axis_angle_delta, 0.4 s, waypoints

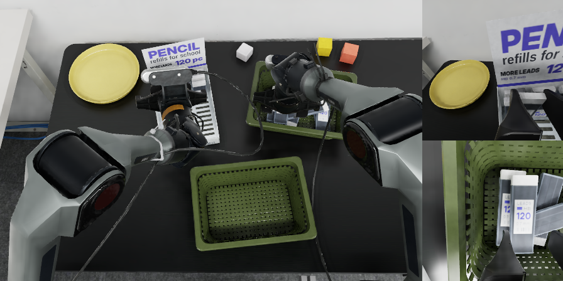R 437 -149 46, 20 -6 -98, -20 -98 2, 49. L 470 111 139, 88 21 -42, 16 -98 -15, 31. Camera -3 0 847, 42 2 -91, -2 -100 -4

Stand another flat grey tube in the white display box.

right position: 0.1 0.2 -1.4; rotation: -0.35 -0.90 -0.27 0.5; gripper: 4.8
left position: 0.1 0.0 -0.2; rotation: 0.21 -0.97 -0.07 0.1; gripper: 2.0
